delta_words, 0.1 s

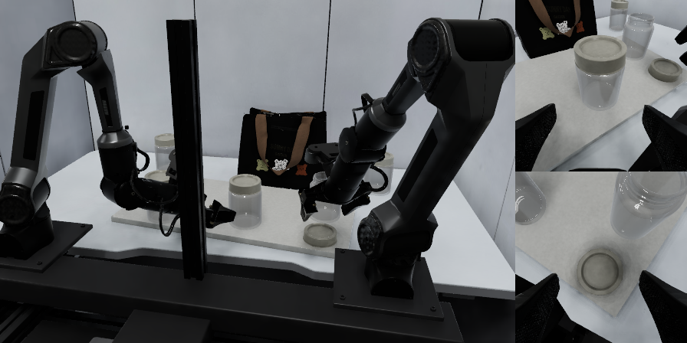R 142 400 773, -20 85 49, 94 2 33, 89. L -88 404 800, 68 44 59, 66 0 -75, 99. Camera 487, 0 38 93, 100 -1 0

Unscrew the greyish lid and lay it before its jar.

R up 5 away 2 tipaway 0 open 1 L right 0 open 1
